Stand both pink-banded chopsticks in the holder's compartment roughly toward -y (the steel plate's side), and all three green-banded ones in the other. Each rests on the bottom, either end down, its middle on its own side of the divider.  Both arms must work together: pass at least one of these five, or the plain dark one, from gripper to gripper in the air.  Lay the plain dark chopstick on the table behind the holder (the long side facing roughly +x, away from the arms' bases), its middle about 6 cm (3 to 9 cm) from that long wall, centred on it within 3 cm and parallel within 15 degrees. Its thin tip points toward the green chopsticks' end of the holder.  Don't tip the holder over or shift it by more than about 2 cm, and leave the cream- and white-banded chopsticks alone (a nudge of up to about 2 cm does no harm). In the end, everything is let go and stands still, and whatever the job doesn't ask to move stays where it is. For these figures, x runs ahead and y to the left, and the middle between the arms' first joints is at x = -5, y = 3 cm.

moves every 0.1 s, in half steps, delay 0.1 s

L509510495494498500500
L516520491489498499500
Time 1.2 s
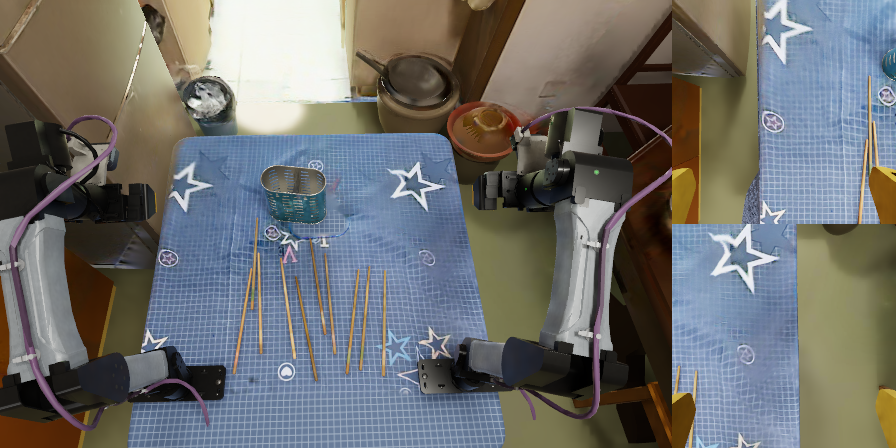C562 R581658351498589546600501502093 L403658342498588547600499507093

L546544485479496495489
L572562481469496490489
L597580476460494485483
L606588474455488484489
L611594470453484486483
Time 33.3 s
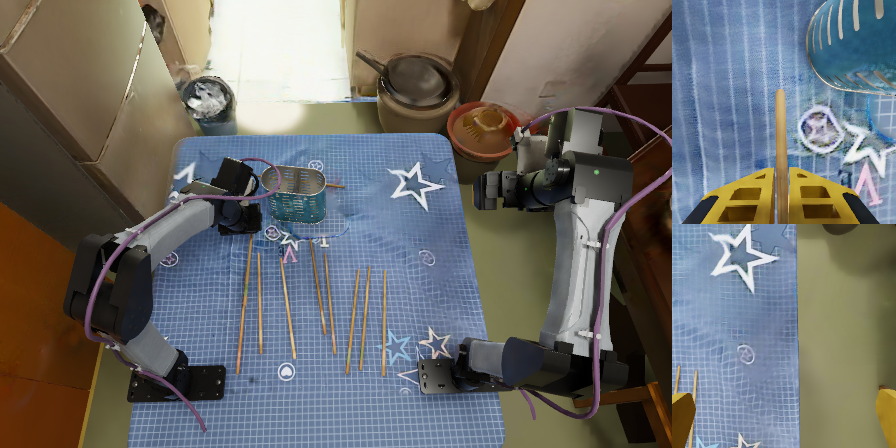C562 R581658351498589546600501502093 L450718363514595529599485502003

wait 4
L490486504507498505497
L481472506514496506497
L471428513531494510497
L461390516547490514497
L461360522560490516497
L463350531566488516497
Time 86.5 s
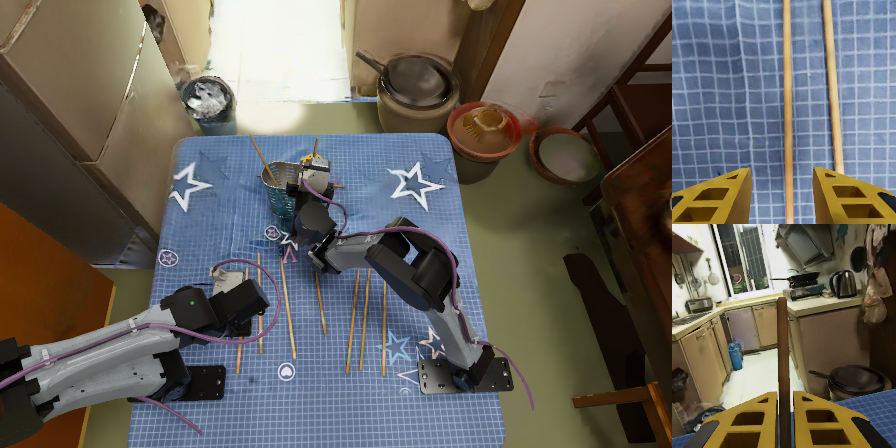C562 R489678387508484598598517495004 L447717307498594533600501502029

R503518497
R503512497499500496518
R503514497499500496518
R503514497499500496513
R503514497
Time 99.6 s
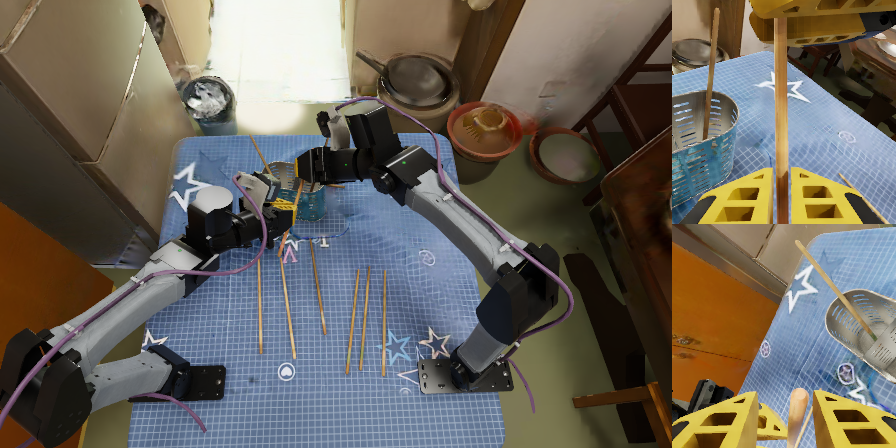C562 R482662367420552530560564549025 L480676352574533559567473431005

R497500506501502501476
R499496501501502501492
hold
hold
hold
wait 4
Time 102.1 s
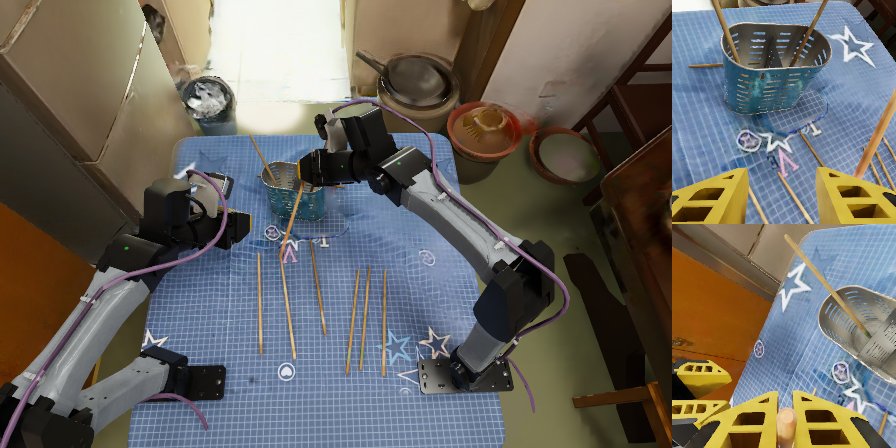C562 R484661368423555533564561547003 L445680348536569563593478470033

R542392597539522492498 L364518481479462551500
R544386611547526490498 L382506486484468545500
R539410605546522482498 L418502490487480533500
R533434597546518477498 L444502494490488522500
R526464579540512472498 L468500497492494515500
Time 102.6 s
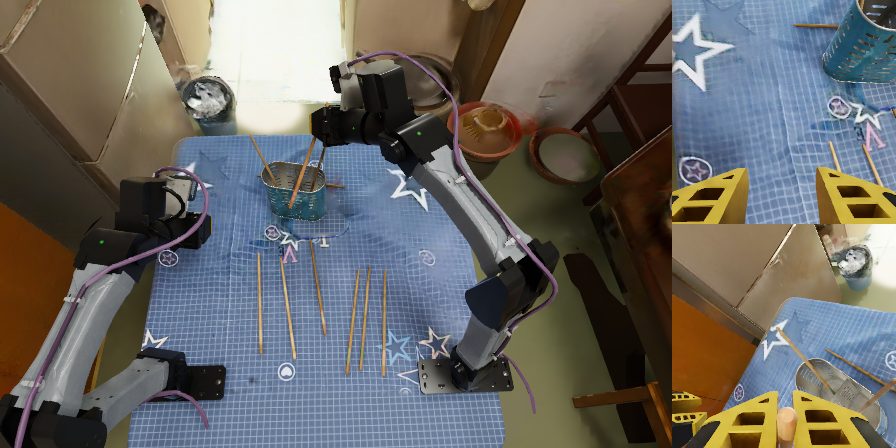C562 R490640384429545554571545555003 L428682347511578561599495488033

R522480569534510472498 L480496499495498510500
R517492555528506474498 L489492499498500507500
R512494546524504479498 L492490500
R508496536518504484498 L492490500
R507494531515504489498 L492490500
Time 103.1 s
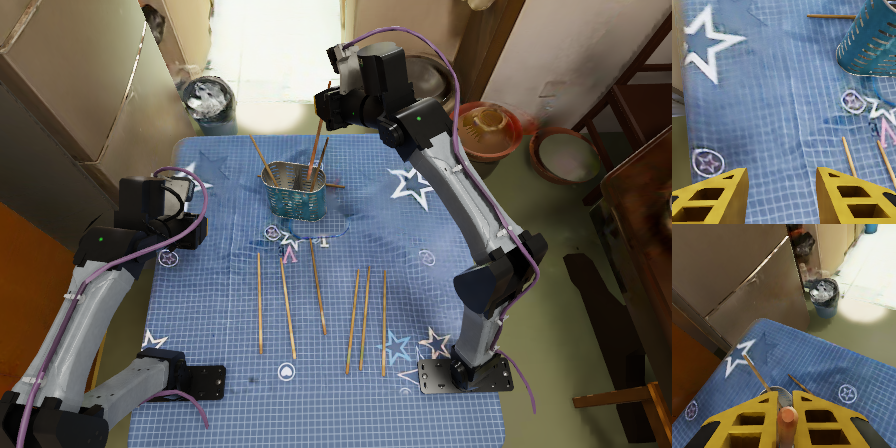C562 R492638390436545562576525560003 L427683346509580560599498489033

R506494527510504493498 L493492501
R503496524507504496498 L496496501
R503494524507506499498
R505496523506506500498
R503496519504506502498
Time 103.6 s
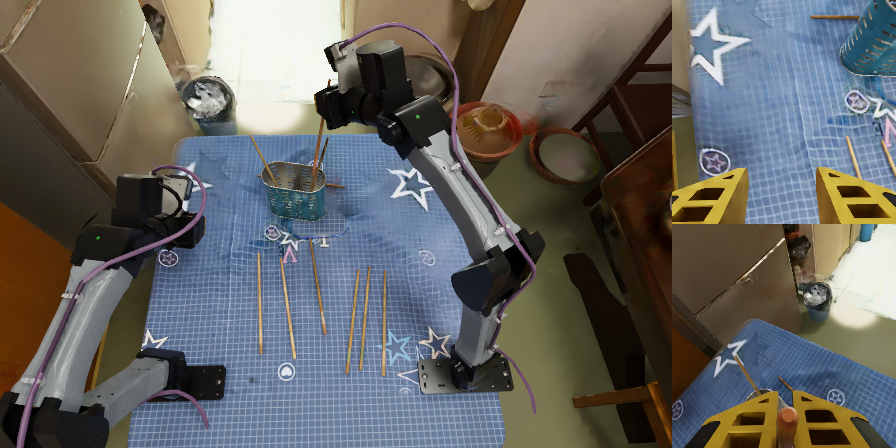C562 R492638392438546563577520561003 L426682346507580560599499489033

R501492516
R498488510
R497488506
R499490501
R499492501
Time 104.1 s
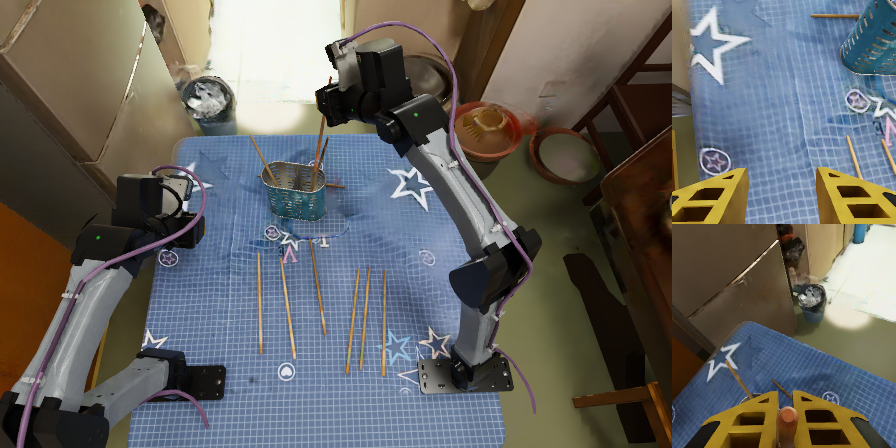C562 R493638394439545565578520560003 L426682346507580560599500489033

R499496499
hold
hold
hold
hold
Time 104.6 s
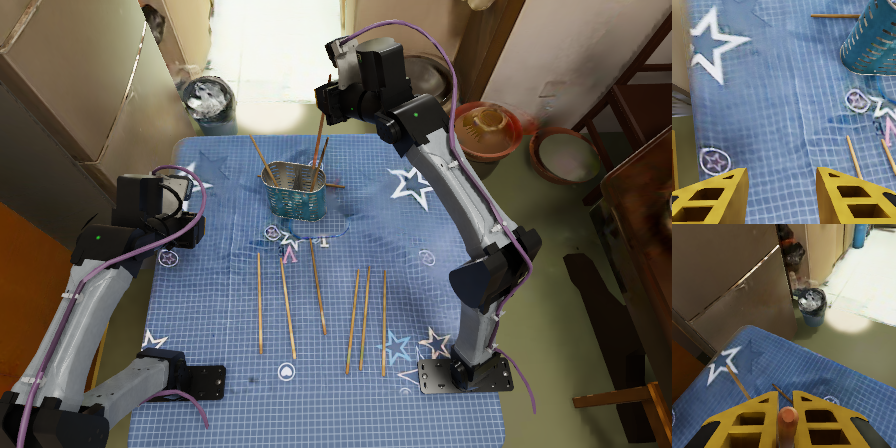C562 R492637394439544566578520560003 L426682346507580560599500489033

hold
R499496501503500503498
R496490504507500505498
R494498505510500505498
R491510502510500505498
R492526497510500505498
R492522488511500506498
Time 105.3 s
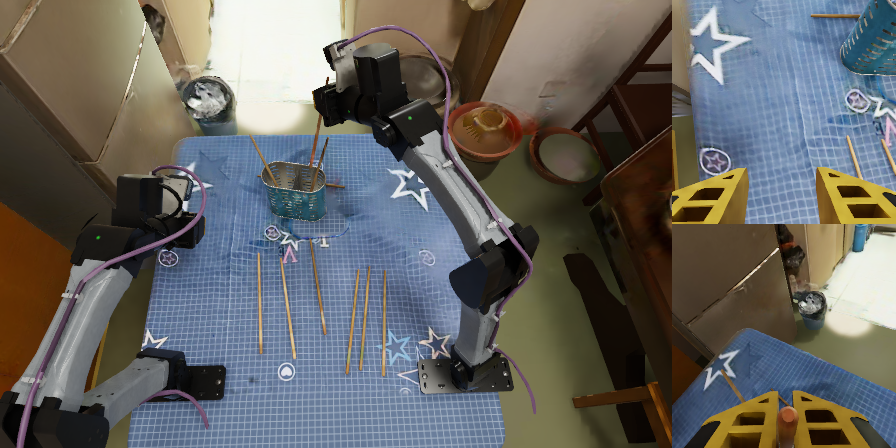C562 R491644397439543566578520559003 L426682346507580560599500489033

R495520483512500508498
R491520478514500509498
R486528475514500509498
R480534475512498508498
R479538476510498508498
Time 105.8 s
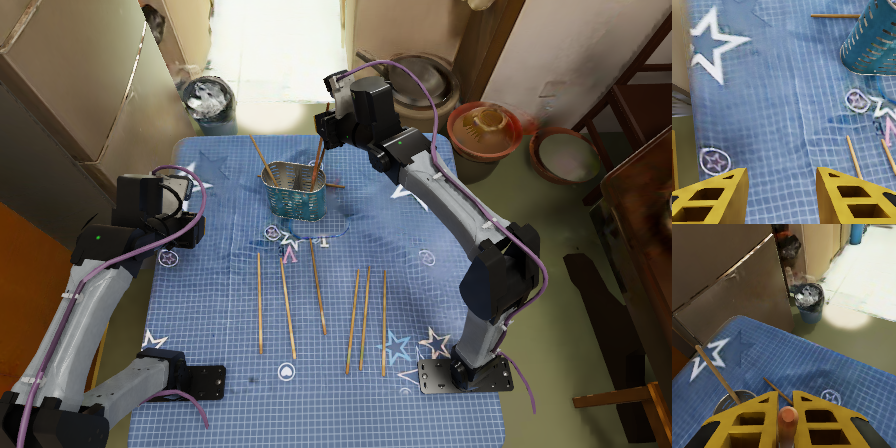C562 R491659395439543567579519559003 L426682346507580560599500489033

R481540476510498508498
R484540477508498506498
R486538475507498505498
R486528475507498505498
R487526477507498505498
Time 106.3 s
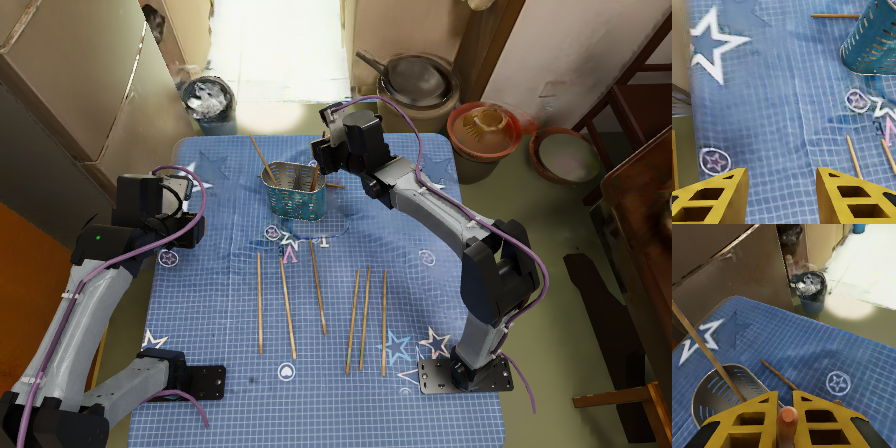C562 R489675392440544566579520559003 L426682346507580560599500489033

R488522478506498503498
R490520480503498503498
R490510482501498501498
R490508482
R491504484
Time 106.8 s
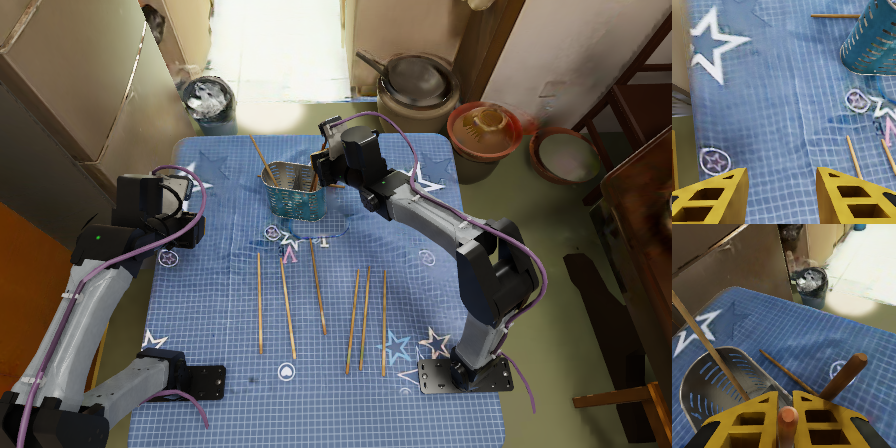C562 R489681391439544566578520559003 L426682346507580560599500489033

R492504483
R494502484499498499518
R492500485499498499518
R492500485500498500514
R492500485
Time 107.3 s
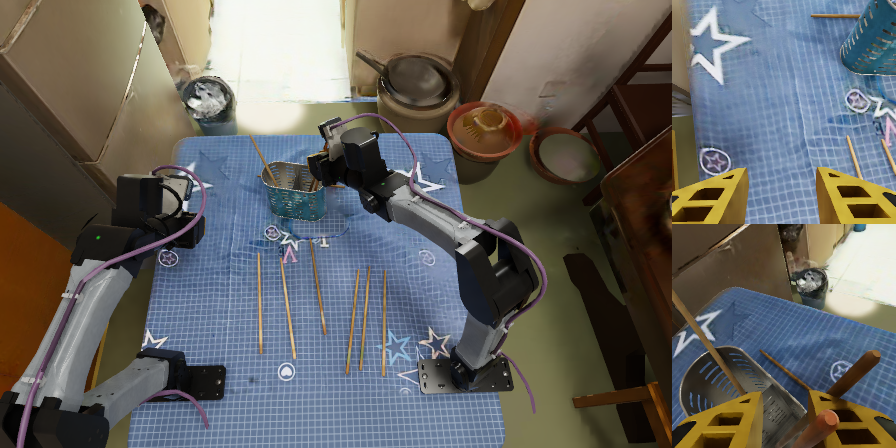C562 R488681390439544566579520559020 L426682346507580560599500489033

R494500487
R496498490
R502492496
R503490497
R503490497
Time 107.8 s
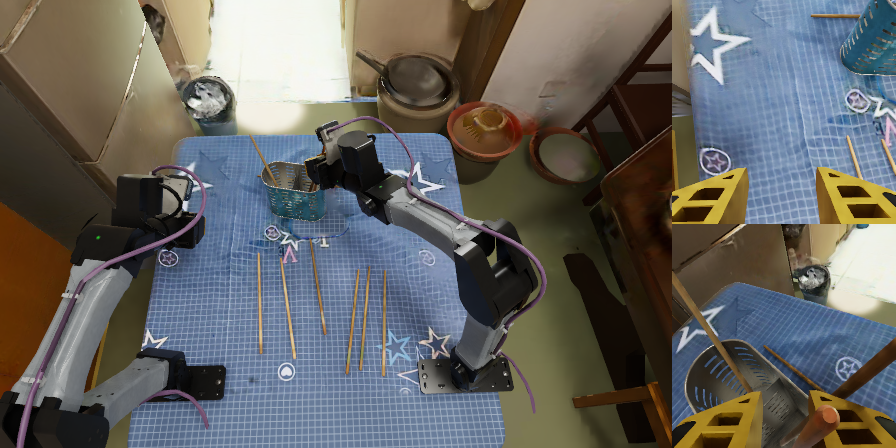C562 R487682389439545565578520559020 L426682346507580560599500489033

R501492499
hold
hold
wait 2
R509500489497500497500
R518496478494498497500
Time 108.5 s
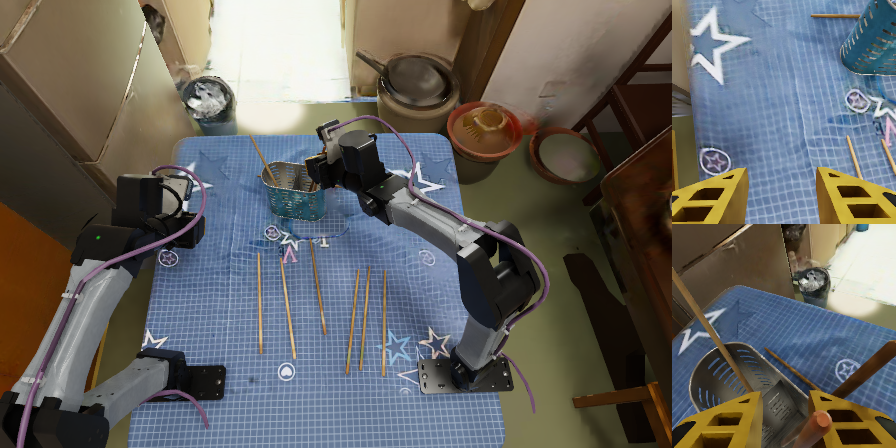C562 R488681388439544566578520559020 L426682346507580560599500489033

R539488459492500494500
R554482446489502491500
R570500431475510485500
R579520423462516475500
R581552411445524472500
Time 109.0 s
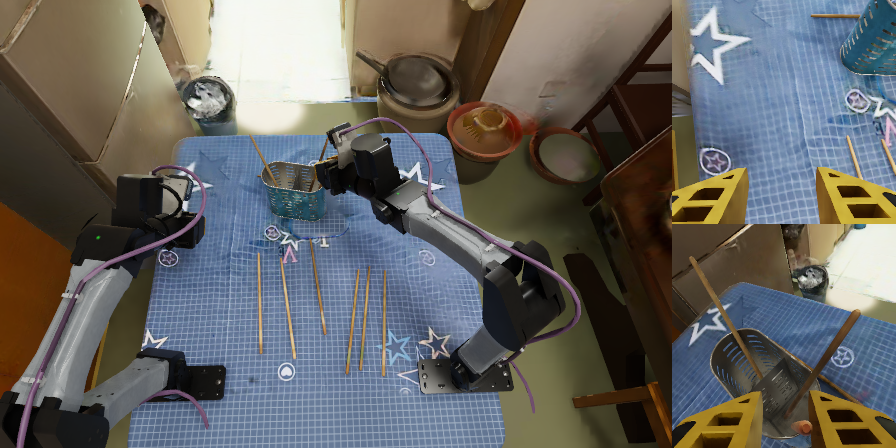C562 R496674379441547566580521556020 L426682346507580560599500489033

R580574398435530470500
R572592386426532469500
R567600380425534468500
R567608380425534468505
R567610380425536465505
